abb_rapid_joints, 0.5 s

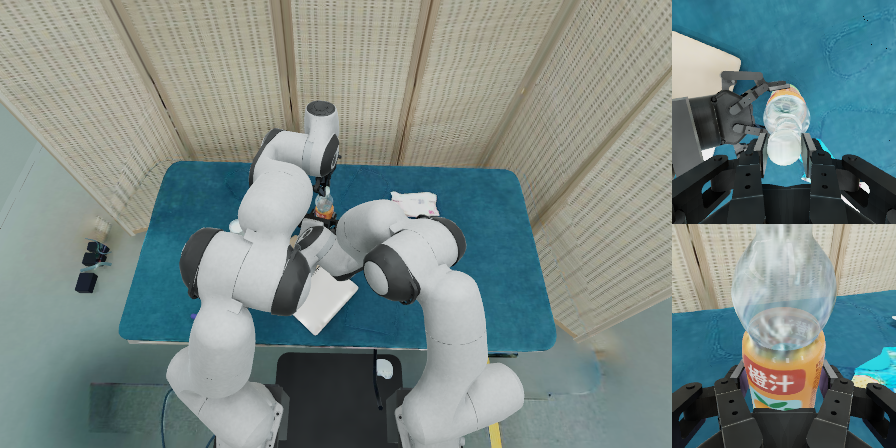R joints 19 40 20 -114 -120 120 102, 612 64 77, 89 -20 -41, -22 -98 0, 57. L joints -37 21 22 -102 -9 122 -127, 613 61 235, 0 -1 -100, 95 -33 0, 29. Camera -86 15 1228, 50 1 -87, 3 -100 1
T_ROB_R: MoveAbsJ [19.2,40.0,20.1,-114.3,-119.7,120.4,102.0], vmax, fine, tool0;
T_ROB_R: g_MoveTo 56.8;
T_ROB_L: MoveAbsJ [-37.1,20.8,21.9,-102.2,-9.1,121.5,-127.3], vmax, fine, tool0;
T_ROB_L: g_MoveTo 28.8;

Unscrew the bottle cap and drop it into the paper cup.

T_ROB_R: MoveAbsJ [18.9,39.7,20.0,-114.5,-119.2,121.4,101.3], vmax, fine, tool0;
T_ROB_R: g_MoveTo 84.9;
T_ROB_L: MoveAbsJ [-36.9,21.4,21.8,-101.6,-9.3,121.4,-126.7], vmax, fine, tool0;
T_ROB_L: g_MoveTo 0.3;
